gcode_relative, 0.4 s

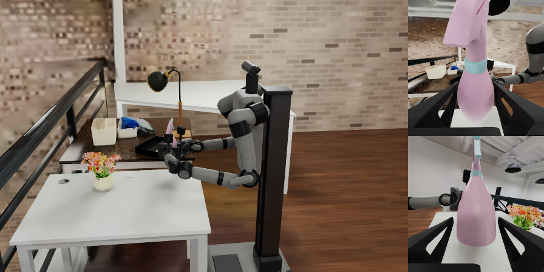R 419 -51 172, 38 89 25, 90 -42 14, 90. L 428 -19 212, -9 -97 22, -100 9 0, 66. Base. Camera 471 1733 887, -11 -93 -34, -99 12 0

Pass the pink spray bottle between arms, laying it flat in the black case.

T1 G91 G1 X5.7 Y11.2 Z5.9 A0.5 B-0.1 C-0.3 S89.5
T2 G91 G1 X0.0 Y0.0 Z0.0 A0.0 B0.0 C0.0 S52.3
